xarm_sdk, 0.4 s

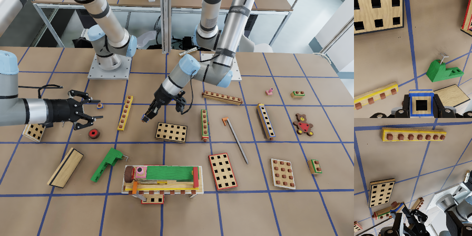R 512 -252 251, -46 62 -64, -88 -20 44, 58. L 490 -81 155, 32 -59 -74, 89 -7 44, 31. Camera 869 24 809, -50 5 -87, 2 100 4
right.set_servo_cartesian([512.3, -252.5, 250.9, 145.6, 39.5, -100.9])
right.set_gripper_position(568)
left.set_servo_cartesian([490.1, -80.5, 155.2, 149.0, 30.3, 68.6])
left.set_gripper_position(299)

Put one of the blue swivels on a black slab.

right.set_servo_cartesian([511.6, -252.5, 256.7, 156.9, 32.1, -90.1])
left.set_servo_cartesian([491.5, -54.9, 133.0, 159.5, 22.4, 74.4])
left.set_gripper_position(2)
